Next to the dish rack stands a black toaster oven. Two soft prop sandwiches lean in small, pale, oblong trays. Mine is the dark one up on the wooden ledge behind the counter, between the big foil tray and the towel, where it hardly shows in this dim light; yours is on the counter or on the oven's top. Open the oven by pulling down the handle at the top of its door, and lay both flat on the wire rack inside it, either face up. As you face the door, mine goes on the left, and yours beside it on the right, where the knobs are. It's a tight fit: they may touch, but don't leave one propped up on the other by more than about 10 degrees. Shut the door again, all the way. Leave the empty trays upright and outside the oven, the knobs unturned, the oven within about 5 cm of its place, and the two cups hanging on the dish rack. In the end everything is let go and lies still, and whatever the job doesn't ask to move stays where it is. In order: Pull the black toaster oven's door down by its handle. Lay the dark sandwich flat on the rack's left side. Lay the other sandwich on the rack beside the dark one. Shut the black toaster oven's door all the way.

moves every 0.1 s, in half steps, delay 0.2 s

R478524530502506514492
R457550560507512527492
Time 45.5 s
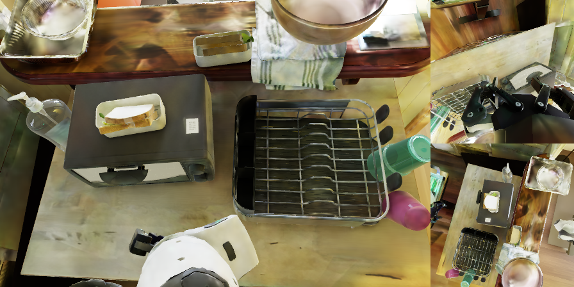C565 R471642267476594524409470529084e448575137

R438574587509518539488
R429590599508520544495
R425594600509520546491
R425594598510520545500
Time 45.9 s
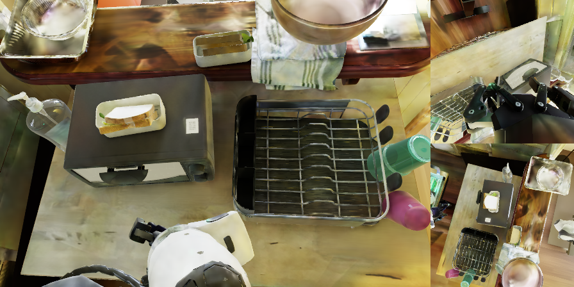C565 R465647274466589530416457533073e451573141

R432586589514520542492
R439578579516522541500
R450564565515526539494
R458554553514528537500
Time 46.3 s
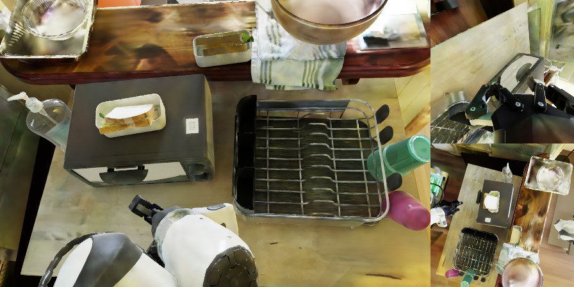C565 R453661288449577539433436538064e459568154

R467542542516530535495
R471532535515530533500
R477526526517532532495
R482520521516532530500
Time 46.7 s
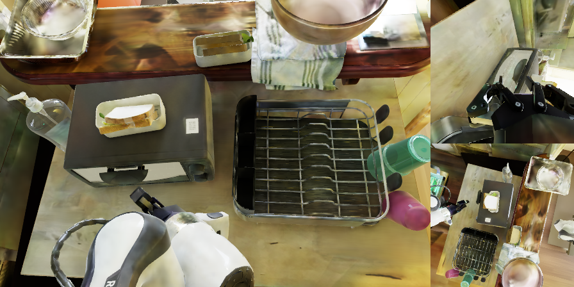C565 R446668295441562552454421541058e465566164

R485518518518534530495
R485516513518534530500
R487512511517530526500
R486510509518526524500
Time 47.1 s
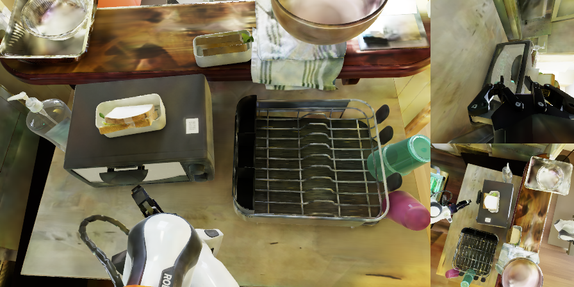C565 R442671298442546567476411540053e468566168

R489506510518522522500
R490506509517520520500
R494506508511514513500
R496504508506508506500
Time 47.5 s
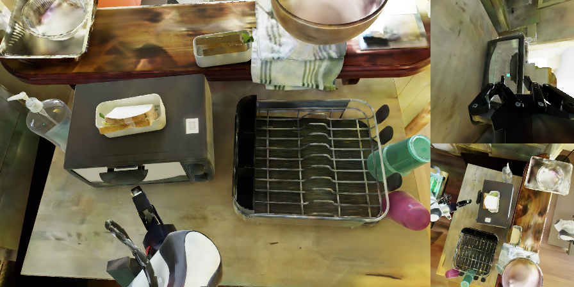C565 R440673299447533579493406534051e468566171

R498502507
R498498507
R497498505
R497498505
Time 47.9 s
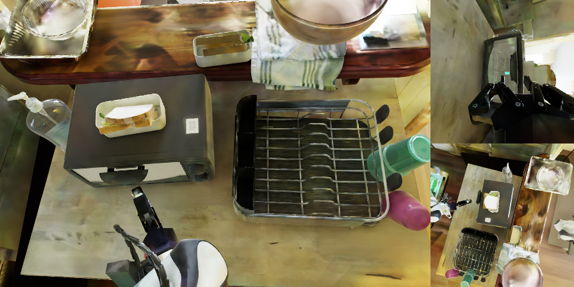C565 R440674300450529581498405532051e467566173

R497500505
hold
hold
hold
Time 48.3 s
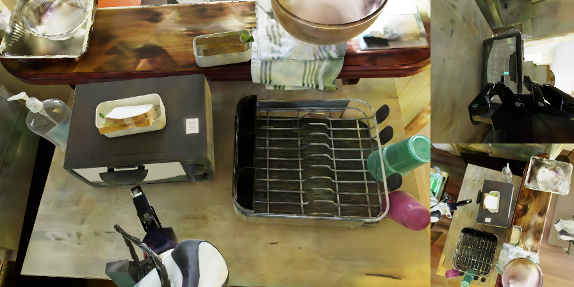C565 R440673300450527582499405531051e467566173

hold
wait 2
R489502525
R476508548
R462514565500498500495
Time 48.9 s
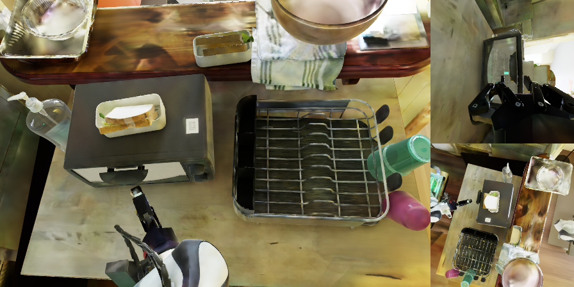C565 R439673300450527582499405531051e467566174

R456524573497496499495
R459530568497496497500
R465532560495498497500
R478526541
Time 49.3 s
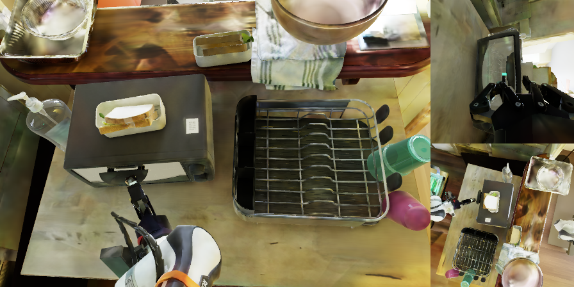C565 R435673308450525583500404529046e463565182

R487518523
R495510510
R499502504
R498498501497500503460
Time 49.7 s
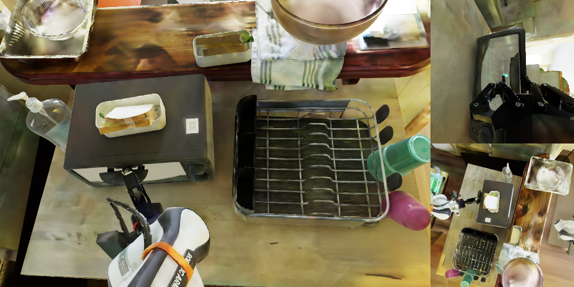C565 R431677314449527582498405530046e457565191

R498498501497500503460
R497498499497500503460
R499500498498500501466
R499502496498500501471
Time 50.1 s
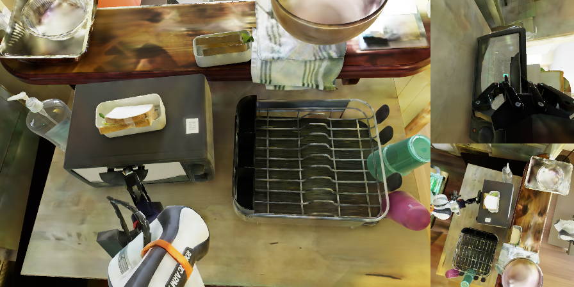C565 R431677314449527582498405530032e457565192

R499502496498500501471
R499502496498500501471
R499502496
R499502496
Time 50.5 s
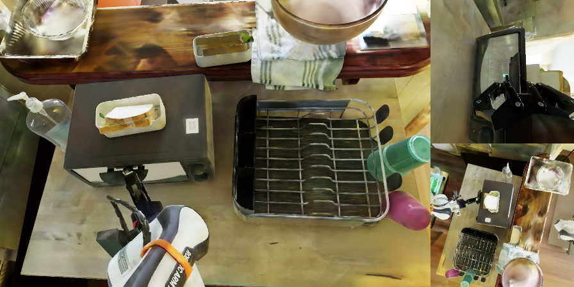C565 R431676315449526582498405530029e457565192

R499502496
R499502496
R501506483511500501490
R500510468521500501490
R502514455535500503490
R503518444542500501490
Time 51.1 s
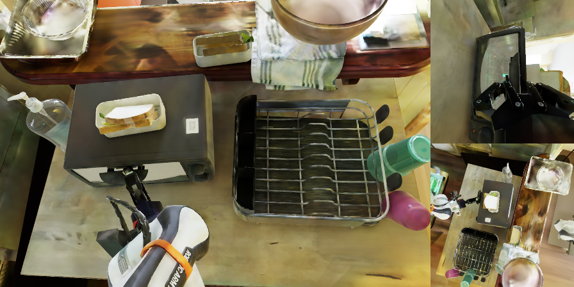C565 R431676314449526582499404529029e456565192

R503524438546500500490
R503528438546500498490
R504532440546502498490
R502534441546502498490
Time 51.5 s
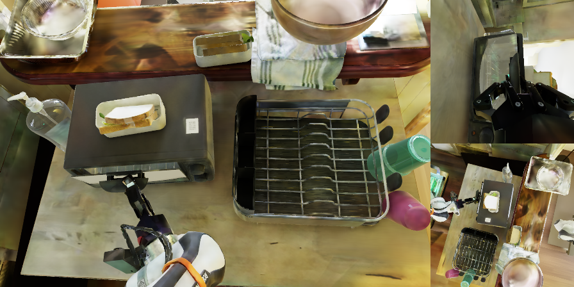C565 R432677309448508585501401511029e454566198

R502530455535502497490
R502524466522502495490
R501520479511502494490
R501516483504502494490
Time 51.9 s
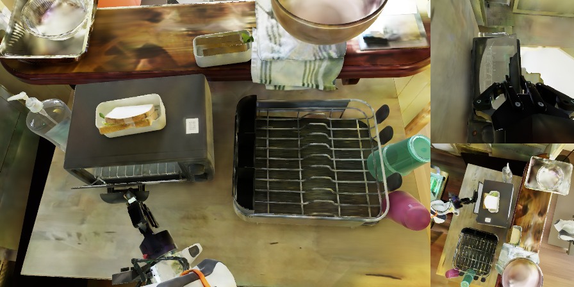C565 R432680303448491585503400491028e448571213

R501508489498502494540
R500500494494502494540
R496500493483500493540
R494490494477498493540
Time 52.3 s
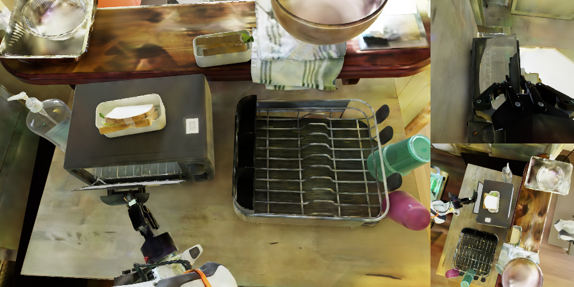C565 R432680303448489585503401489032e447572215

R492478496471496495539
R492468496469496495530
R496456506470500497521
R499450515470502497513
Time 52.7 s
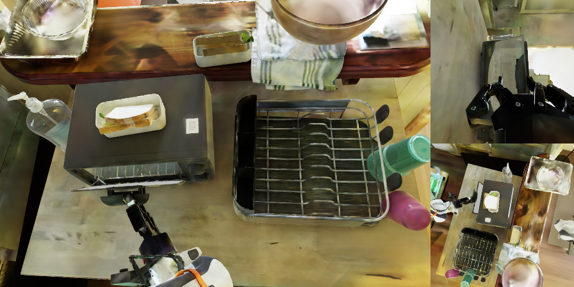C565 R431685302447505585500400505067e450569207

R499448521470504497500
R498452526468504498500
R497462530465506497500
R498474532463508495500
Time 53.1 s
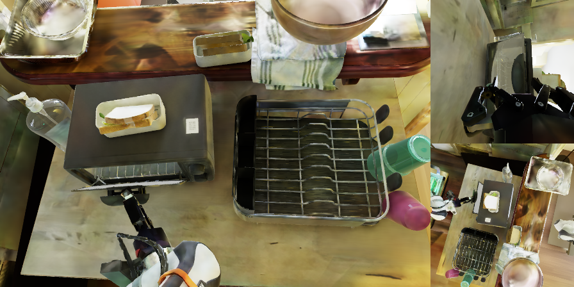C565 R431683303449523583499403526084e457565192

R499490536460510492500
R500502538457512491500
R501514535456514487500
R502526533457516485500
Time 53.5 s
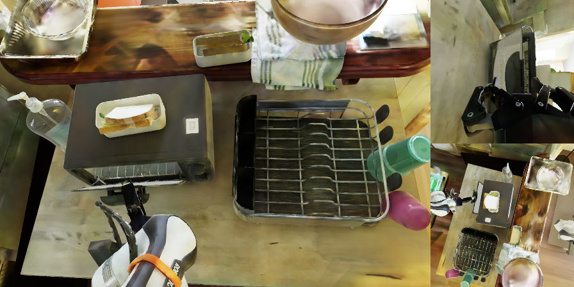C565 R430682306454542579499411546084e459564186

R504538513459514484500
R505544496461512483500
R508540472468506487500
R509530455474502490500
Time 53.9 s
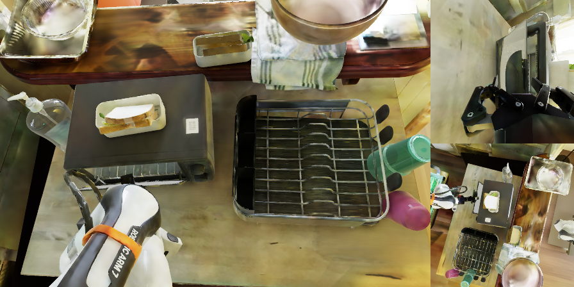C565 R430686307463561570499424565084e455564189

R511522437477500493500
R513526416475500495500
R511536400473498496492
R510542394474498498492
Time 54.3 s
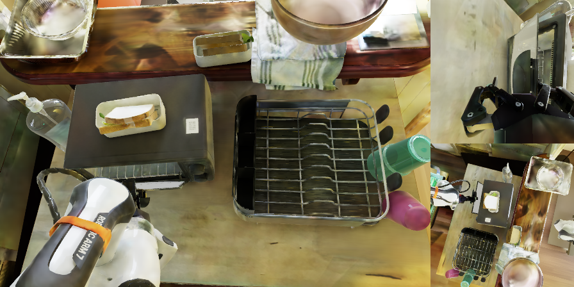C565 R430691301468572561498435576084e453565191

R507532412481496500494
R506538427485496501491
R504542442490496501490
R505544452492496501491
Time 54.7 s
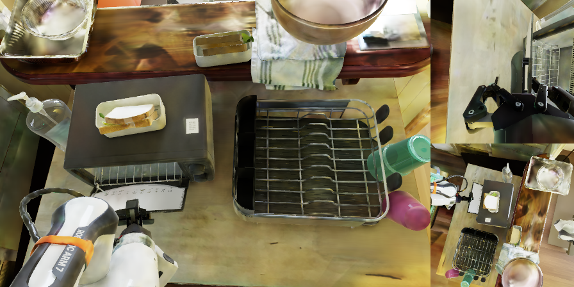C565 R432697289470580552497445583075e455564188

R503540463494496500500
R501538477496496501495
R499536485498496501495
R501534491501496502495
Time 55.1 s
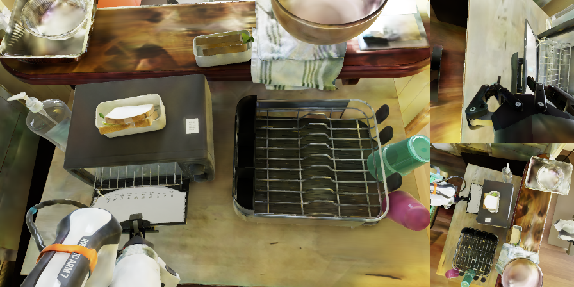C565 R432703283470583548498449586066e455564188

R503530495
R504528501
R505526503
R505524503
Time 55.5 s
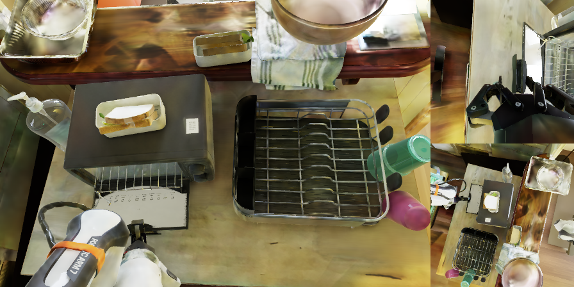C565 R432707281469583546498451587061e452565191

R505520503
R506514504
R506510504
R506506504
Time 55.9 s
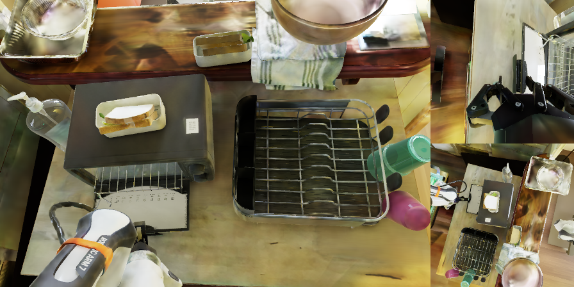C565 R432710280469583546498451587060e451565193

R506504504
R506504504
R504502505
R504500505
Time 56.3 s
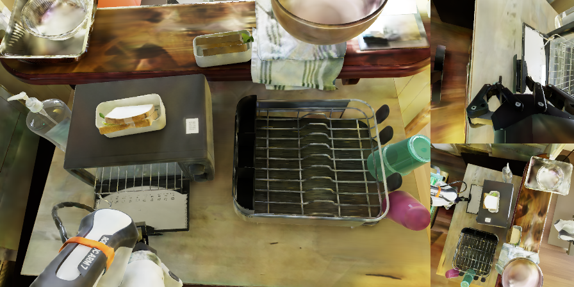C565 R432710280469583546498451587060e450565194

R504500505
R504500505
R501500504
hold
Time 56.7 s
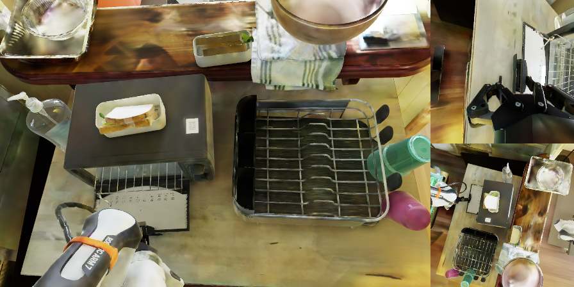C565 R432710280468583547497450586060e450565194

hold
hold
R500462500500498500507
R502426499500498500507
R518394515508496506515
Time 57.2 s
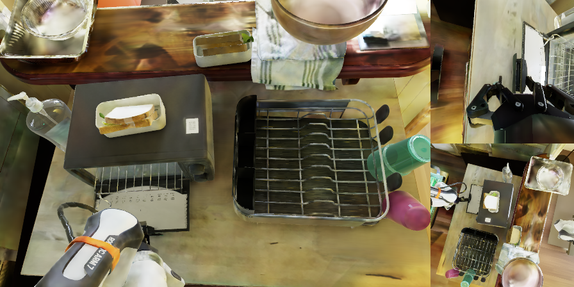C565 R433710281468582547496449586061e451565194

R526368527517494513509
R538364538521494518513
R550368543521494520500
R553374548519496519506
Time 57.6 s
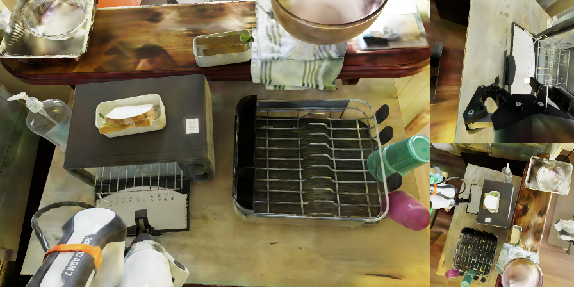C565 R437700285467582547493448585077e457564186

R553378552514496517500
R557378557508496512500
R557374566505498509500
R560372573502498506500
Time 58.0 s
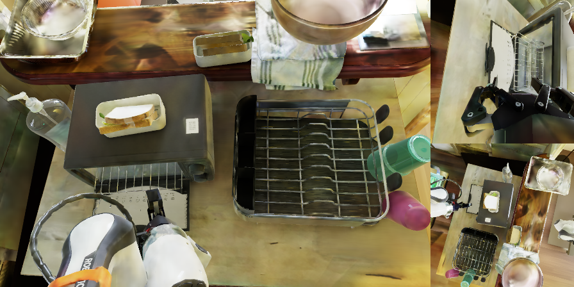C565 R446684294460575553495441580083e467566173

R559374578
R563380583
R565388590496500499500
R568402600494498500500
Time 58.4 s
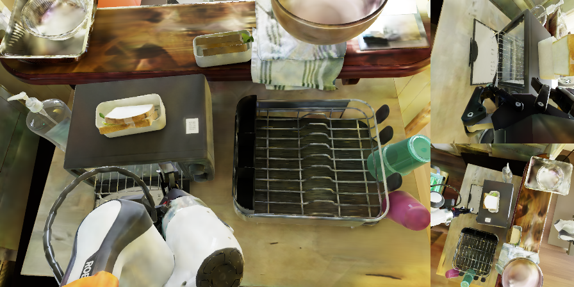C565 R456667304456572554496438579083e465566169

R571414609493498498500
R576430623493498498500
R578442630493498498500
R575454642493496498500
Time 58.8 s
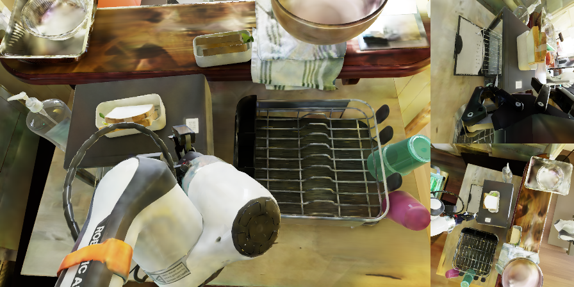C565 R466652316454570554496437578083e463565176

R572462649496496499500
R568476659498494501500
R567486661498494501500
R570496664498492501500
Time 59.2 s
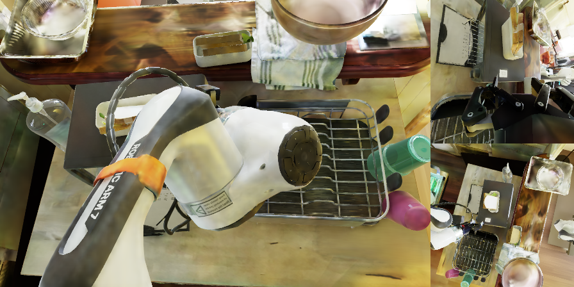C565 R477645333452570552496439579083e459566196

R570502664498492501500
R567504659498492501500
R563504654498492501500
R552500633498494501500
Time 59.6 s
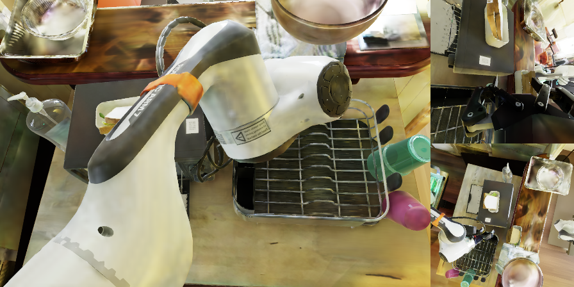C565 R487644354449569552496438578083e456576220

R541494613
R533488596497498503500
R528480587
R521476565
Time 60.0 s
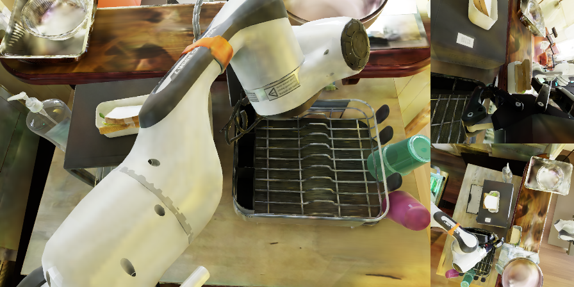C565 R494648371447569550492438578083e462591238

R514476544
R506474525
R501468516
R497466511
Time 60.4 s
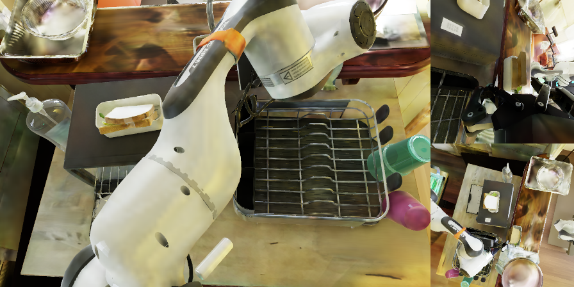C565 R497649379446569549491438578083e468602245

R499466509
R499472504
R503484501
R502496499
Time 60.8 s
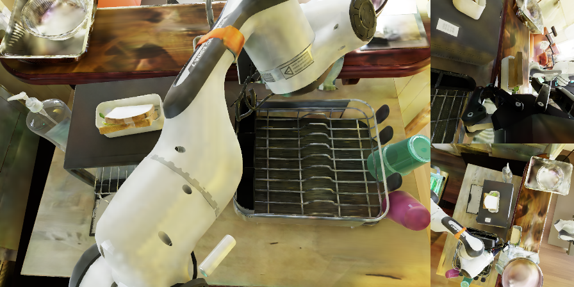C565 R497646380446569549492438578083e470604246

hold
R499506498
R499506498
hold
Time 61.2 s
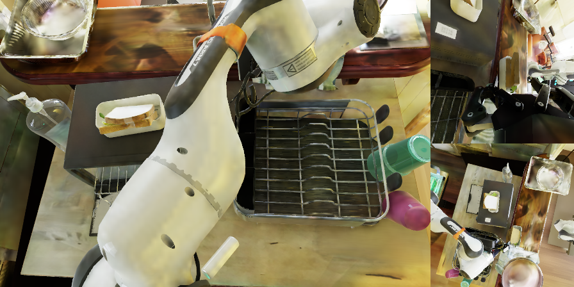C565 R497645381446568549494438578083e471604245

hold
hold
hold
hold
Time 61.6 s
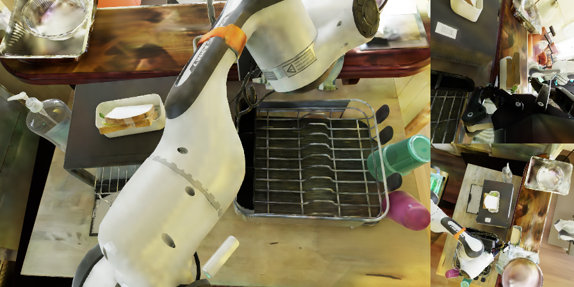C565 R497645381446568549494438579083e471604246

hold
hold
R482516514502498499500
R466534530
R453552543502496499490
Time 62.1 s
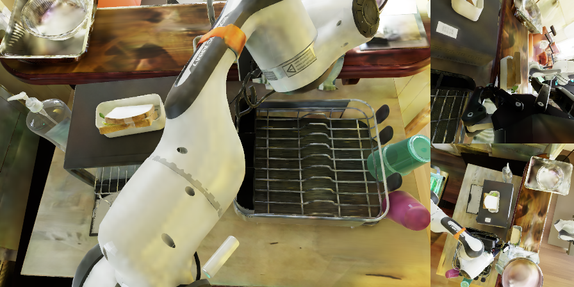C565 R497646380446569549493439579083e470604246

R452564553501496497490
R458562552501498497483
R467554548503500497492
R483534537503502497493
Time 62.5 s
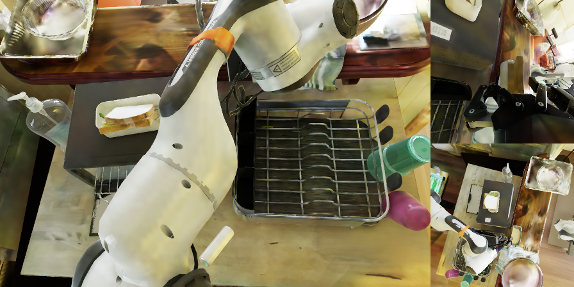C565 R490652384444568547492439579073e469607248

R493514525
R501502516
R504498513
R504498511503504501460
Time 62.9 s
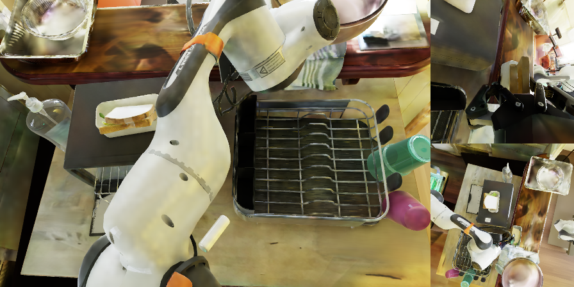C565 R487657388445569546490439579065e469612250

R506500511503504501460
R503502510501502502460
R502502508501502502460
R502502506501500502460
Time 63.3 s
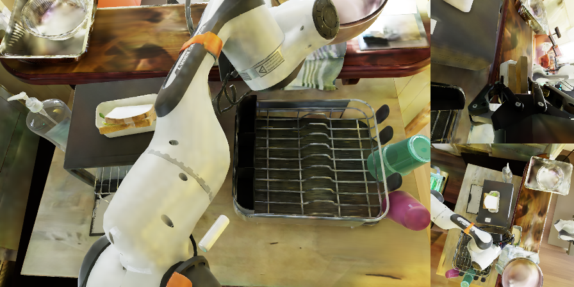C565 R487657389445569547490439578048e469612250

R501502504501500502460
R501502502501500502461
R499502498500500500461
hold
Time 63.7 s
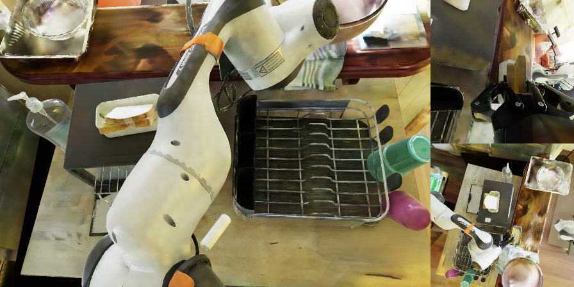C565 R487657390445569548491438578039e469613251

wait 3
R500478487
R501456477
R502436468
R499418458
R494412449
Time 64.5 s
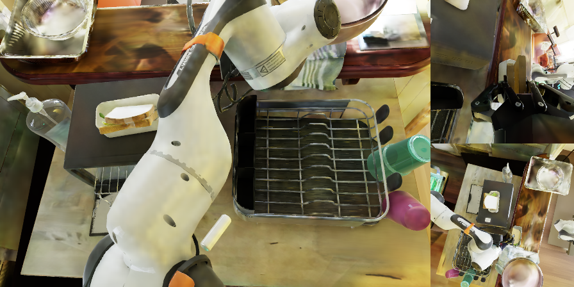C565 R488655390446569549491438578038e470613250

R492414444
R490440451
R489466459
R489488468494498502490
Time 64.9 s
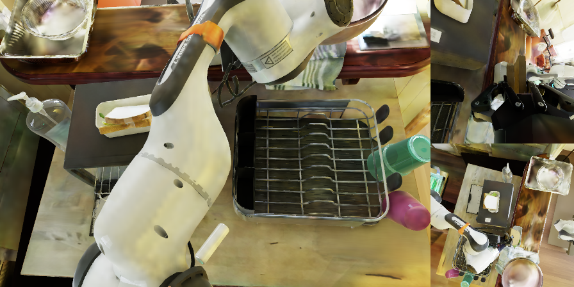C565 R489643387446568550491436577038e469607248

R489500474494498502490
R491502480
R495502485
R499502490
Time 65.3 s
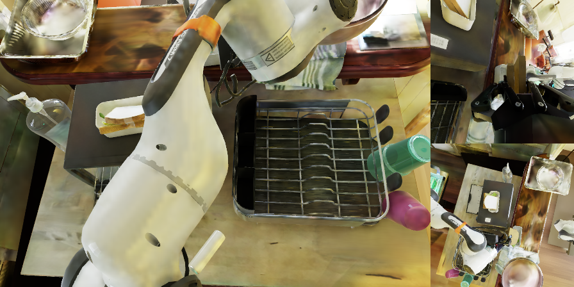C565 R488640384445568549491437578038e468603246

R501502496
hold
hold
R501500504
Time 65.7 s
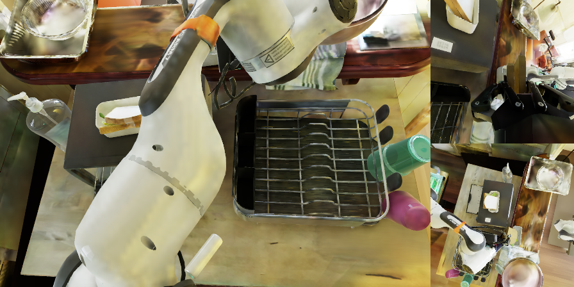C565 R488640382445568548492439579038e467601245

R503500503
R503500503
R503500503
R505500503
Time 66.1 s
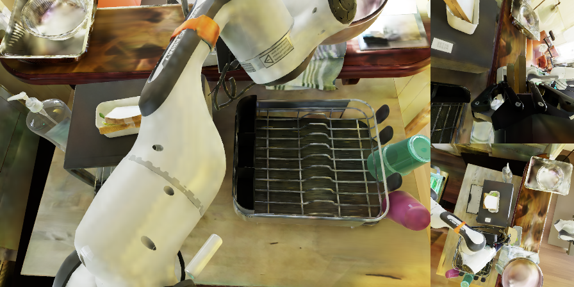C565 R487641382445568548492439579038e467601245

R505500503
R503500503
R503500503
R501498504
